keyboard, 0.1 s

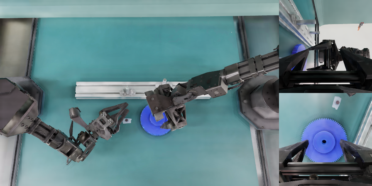R 65 898 231, -44 88 -17, -36 0 93, 74. L -49 839 241, 71 1 71, 2 -100 -1, 73. Camera 943, 0 94 33, 100 0 0

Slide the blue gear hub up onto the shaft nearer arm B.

R> f3
